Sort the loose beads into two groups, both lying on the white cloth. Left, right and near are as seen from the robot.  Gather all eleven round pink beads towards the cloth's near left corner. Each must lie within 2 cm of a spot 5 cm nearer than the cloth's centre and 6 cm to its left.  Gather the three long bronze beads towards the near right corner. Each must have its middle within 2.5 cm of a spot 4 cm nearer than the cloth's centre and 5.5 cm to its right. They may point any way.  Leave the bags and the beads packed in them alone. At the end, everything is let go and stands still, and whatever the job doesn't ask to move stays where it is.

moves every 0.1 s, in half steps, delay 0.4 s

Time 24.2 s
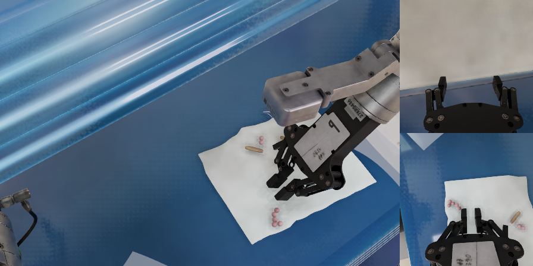C554 R521634330445579474457501590012e634561341 L436609331455525585588500547070e511604209

R499498504
R501498503
R501498503
R501498503
R501498503
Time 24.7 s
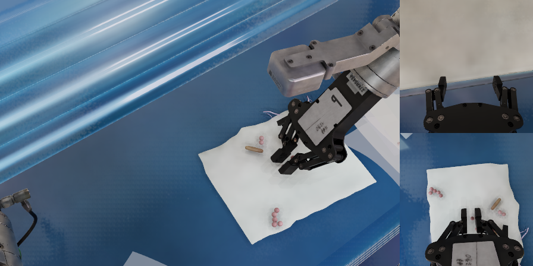C554 R522634338445579475458500591012e635560341 L436609331455525585588500547070e511604209

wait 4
R499510502
R501520503
R500522500
R501518496
R499512494498500499494
R499510494498500499493
R499506494
R501506496
R501492496
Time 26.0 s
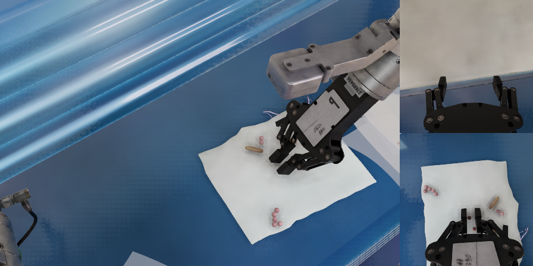C554 R522636339444579475458499591011e634561341 L436609331455525585588500547070e511604209

R501478496
R499480497500500500507
R499488502
hold
hold
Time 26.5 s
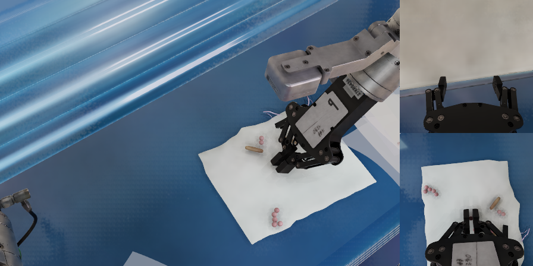C554 R522636338445580475458500591005e634561341 L436609331455525585588500547070e511604209

hold
R495498478
R493498452
R491500427
R490502420
R491504430
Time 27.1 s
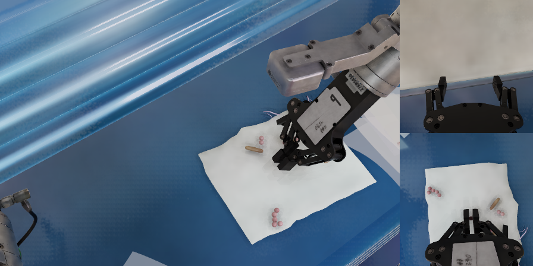C554 R522634338445580475459500591005e635560341 L436609331455525585588500547070e511604209

R493506445
R497506472
R498506484
R502504494
R501504496
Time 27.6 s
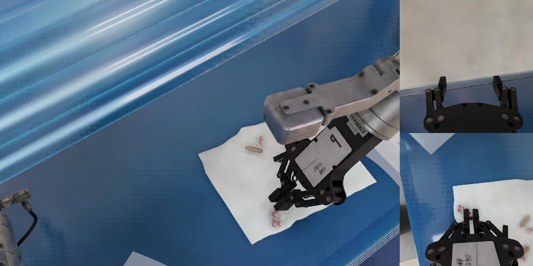C554 R520634324445580476459499591005e635563340 L436609331455525585588500547070e511604209

R501504496
R501504496
R499502497
R500502500
hold
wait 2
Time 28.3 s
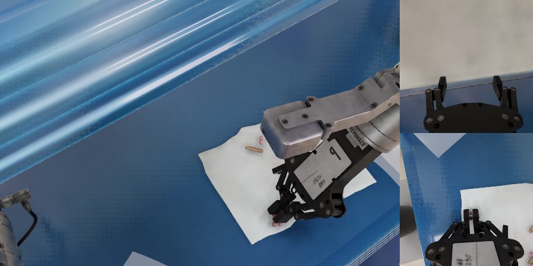C554 R520635321445579475458500591005e634564340 L436609331455525585588500547070e511604209

R501500498500498500514
R501498498500500500507
R499494504
R500488507
R506486535500504500527
R511486564502510501527
R512492591502516501518
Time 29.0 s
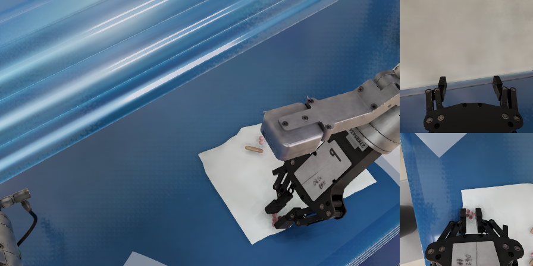C554 R520635321445579475458500591014e634564340 L436609331455525585588500547070e511604209

R512496599500518500500
R509498585500516500500
R507496567502512501500
R502496533
R500496514
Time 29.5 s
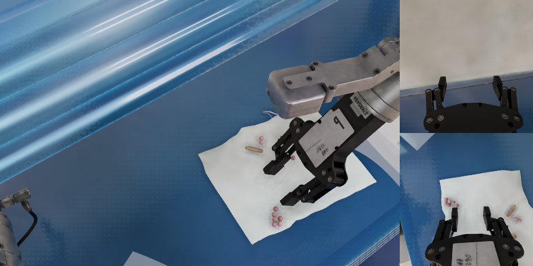C554 R522634333443579478465500594039e636561340 L436609331455525585588500547070e511604209

R499496502
R501496503
R499496502
R499496502
R499496502
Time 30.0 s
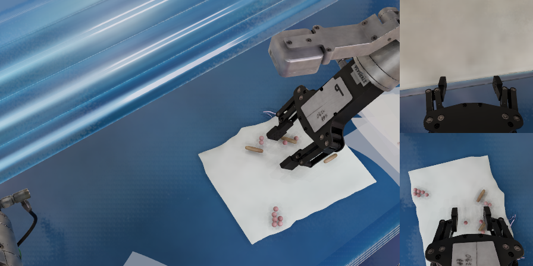C554 R523634343442579483471500596039e637560340 L436609331455525585588500547070e511604209

R499496502
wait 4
R502512501500494500500
R503522502500490500500
R507520504501494498500
R509510501
R511504502
R512504503
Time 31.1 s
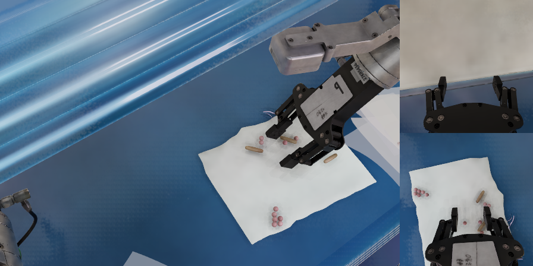C554 R523634344442579481469500595039e637560340 L436609331455525585588500547070e511604209

R507506500500500500491
R504510498498498499491
R502512497499498497485
R500510500501500498490
R498506499500500500487
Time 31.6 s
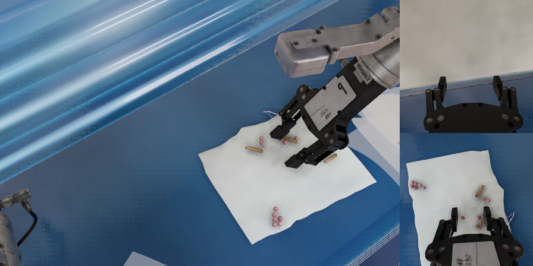C554 R524635345442579481467499595038e637560340 L436609331455525585588500547070e511604209

R498504499500500500492
R499506497500500500489
R498508496500500500493
R498506496
R501506498
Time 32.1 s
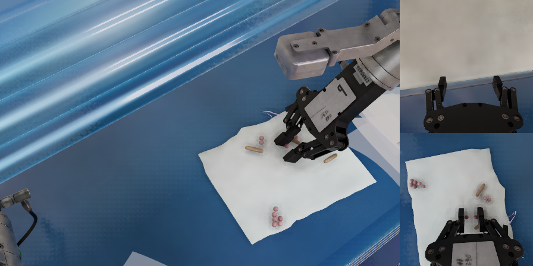C554 R525636345442579480467500594018e637560340 L436609331455525585588500547070e511604209

R503492499
R503478499
R500480500
R498490503
hold
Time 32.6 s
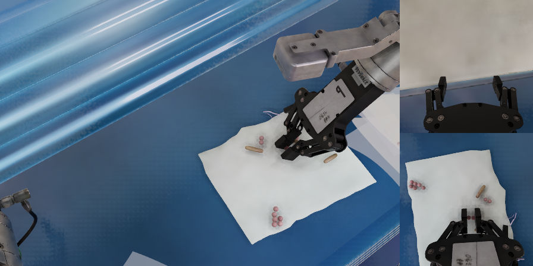C554 R524636344442579480467500594011e637560340 L436609331455525585588500547070e511604209

hold
R493500478
R486500455
R477500425
R472500415
R471498409
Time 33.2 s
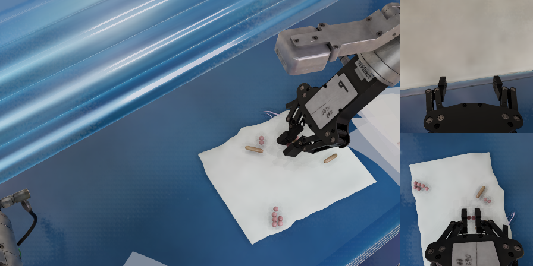C554 R524634344442579480467500595011e637560340 L436609331455525585588500547070e511604209

R472498412
R478502431
R483506449
R492514476
R497518486
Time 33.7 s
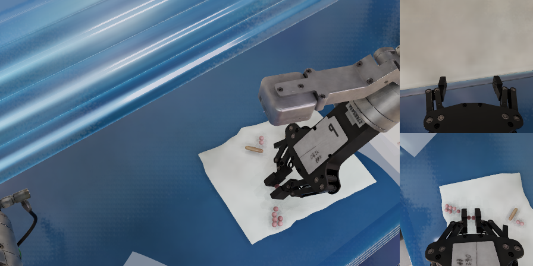C554 R519634327443580481468499595011e635564339 L436609331455525585588500547070e511604209

R499514497
R501508498
hold
hold
hold
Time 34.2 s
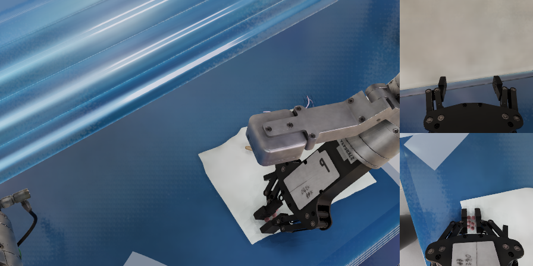C554 R516636319442579480467500594011e632567338 L436609331455525585588500547070e511604209

hold
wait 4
R500500500500500500508
R500500500500500500508
R499488502500500500505
R498478506
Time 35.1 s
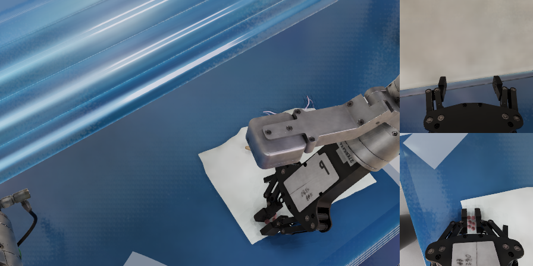C554 R516636319442579480467500594011e632568338 L436609331455525585588500547070e511604209

R494478527500516500500
R493488548500532500500
R493496565500544500500
R492498578499552502500
R488496581499552502500
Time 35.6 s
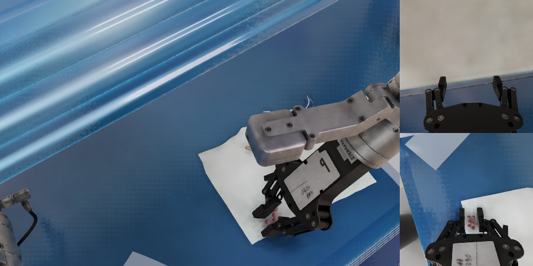C554 R516635320442580481469500595018e632568338 L436609331455525585588500547070e511604209

R489500579497552501500
R490498558499540502500
R493498541499528502500
R495498518497512501500
R497498505
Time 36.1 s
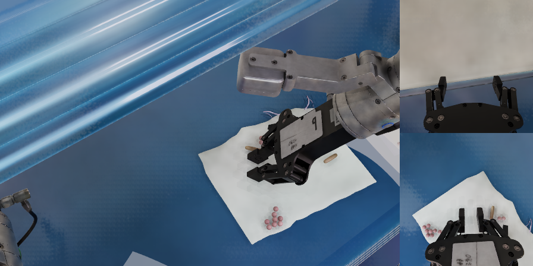C554 R514634339440580508511499599018e633574334 L436609331455525585588500547070e511604209

hold
R499496502
R499496502
R497496501
hold
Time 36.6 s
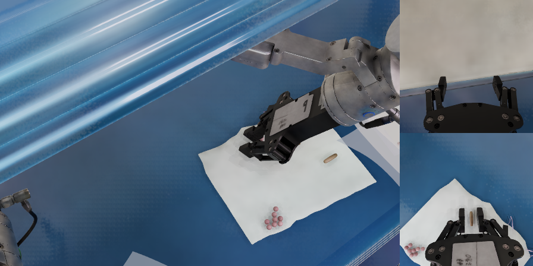C554 R513634346442580517527500596018e631579331 L436609331455525585588500547070e511604209

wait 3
R502510501
R502522501
R503524499500500500491
R502520497501500498491
R499512497501500498490
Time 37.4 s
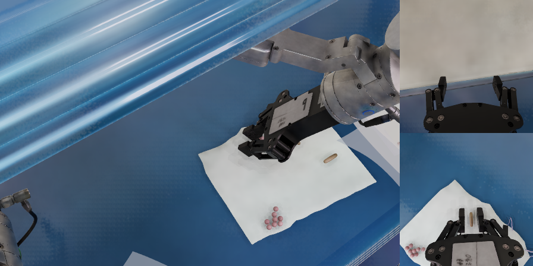C554 R512634347442579517527500596018e630579331 L436609331455525585588500547070e511604209

R499508497500500500495
R501506498
R504506498
R504492498e502490508
R503478499e501486513
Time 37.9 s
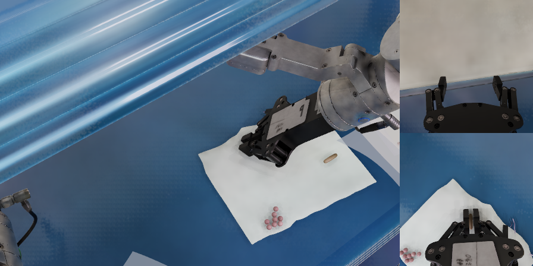C554 R512637347441579517528500596005e630579331 L436609331455525585588500547070e511604209

R499478502
R499490502
hold
hold
R525498495
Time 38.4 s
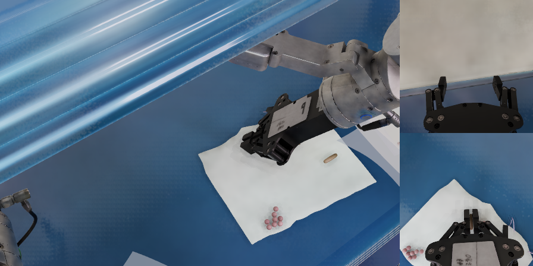C554 R512635347442579517528500596004e631578331 L436609331455525585588500547070e511604209

R550498490
R576502485
R590502483
R594504480
R591504481
R569506486
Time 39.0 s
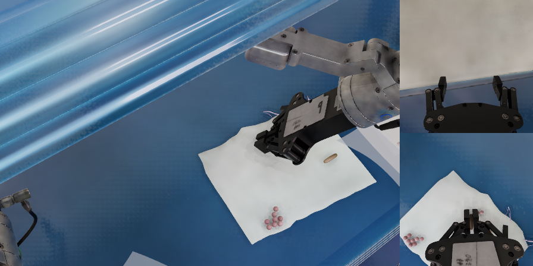C554 R518634346441579517528500596004e637575331 L436609331455525585588500547070e511604209

R552510491
R525510495
R512514496
R502508497
R501506498
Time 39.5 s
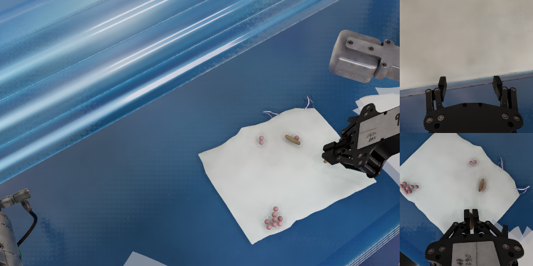C554 R538634342441579517528500596004e654565328 L436609331455525585588500547070e511604209

hold
hold
hold
hold
R501502498500500500508
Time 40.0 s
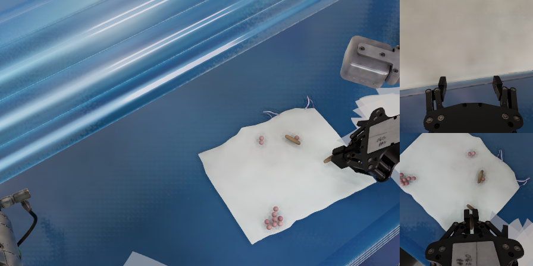C554 R540636341441579517528500596004e656563327 L436609331455525585588500547070e511604209

R501500498500500500508
R500492500500500500506
R497484501
R478484515
R461488527
R440492537499504502500
R429492542
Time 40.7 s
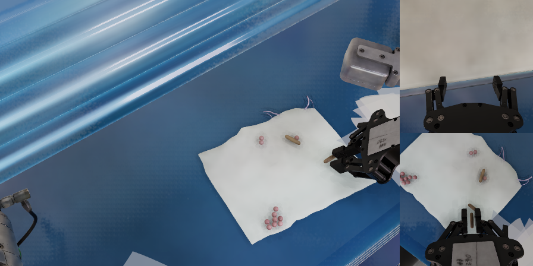C554 R540636341442579517527500596011e655564327 L436609331455525585588500547070e511604209

R438490536
R454492527
R476496515
R491496506
hold
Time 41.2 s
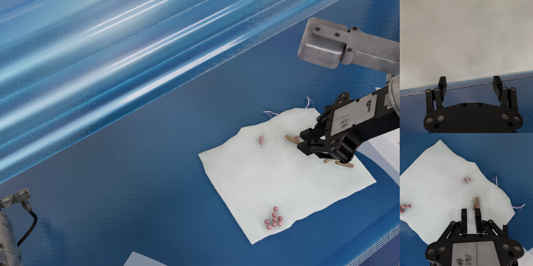C554 R529634347442580517529500596011e647570330 L436609331455525585588500547070e511604209

hold
R499502504
R500504507
R501512506
R501516503
R500514500
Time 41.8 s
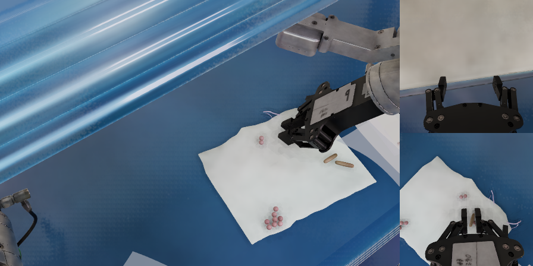C554 R525634350442579517529500596011e642572331 L436609331455525585588500547070e511604209

R499510497
R498506499
R498506499
R499506502500502500494
R500506500500502500494
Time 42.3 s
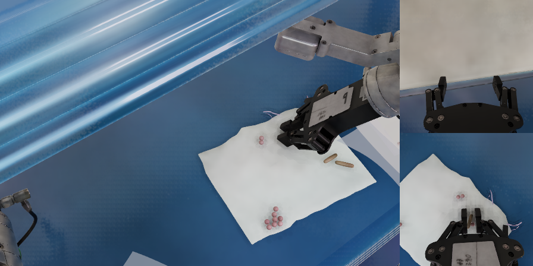C554 R525636351442579518529500596011e642572331 L436609331455525585588500547070e511604209

R499504497
hold
R501488498
R503476499
R499478502502500501505
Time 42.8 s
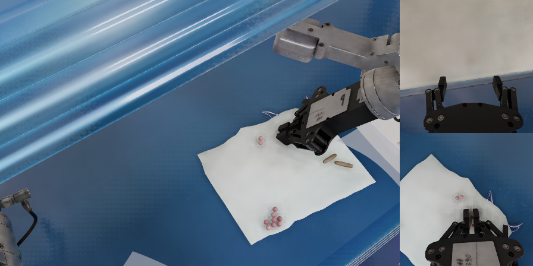C554 R524637351442579518530500595006e641573331 L436609331455525585588500547070e511604209

R498486506
R501494503
R501494503
R499496502
R499496504
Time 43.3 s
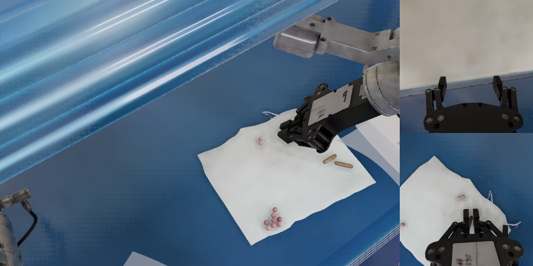C554 R524635351442579518530500596006e641573331 L436609331455525585588500547070e511604209

R501496503
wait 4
R517500485
R532500469
R548504455
R554504450
R547508457
